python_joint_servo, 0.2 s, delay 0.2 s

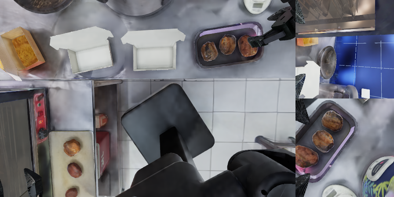R joints 96 -62 -77 -114 -63 51 26, 201 -563 180, 21 12 -97, 21 -98 -8, 95. L joints 83 11 59 -158 55 5 -24, 271 330 403, 93 -27 -25, -27 -96 2, 95. Camera 255 -169 875, -7 11 -99, -55 -84 -5
right.servo_j([1.680, -1.079, -1.348, -1.996, -1.106, 0.895, 0.460])
right.gripper.move(0.095)
left.servo_j([1.444, 0.184, 1.027, -2.761, 0.960, 0.085, -0.412])
left.gripper.move(0.095)

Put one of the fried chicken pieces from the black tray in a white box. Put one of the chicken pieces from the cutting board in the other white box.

right.servo_j([1.972, -1.228, -1.361, -1.853, -1.361, 0.808, 0.194])
